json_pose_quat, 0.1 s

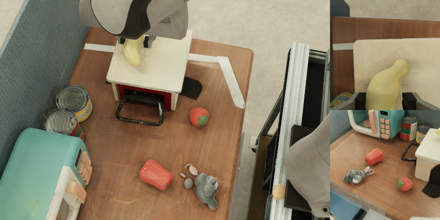R 407 -143 133, -1 12 -99, -100 -4 0, 37. Camera 241 316 796, 10 -43 -89, -97 -22 0
{"arm": {"position": [0.407, -0.143, 0.133], "rotation": [0.041, -0.721, 0.690, 0.044], "gripper": 0.037}}

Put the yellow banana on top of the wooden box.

{"arm": {"position": [0.415, -0.144, 0.126], "rotation": [0.041, -0.720, 0.691, 0.047], "gripper": 0.033}}
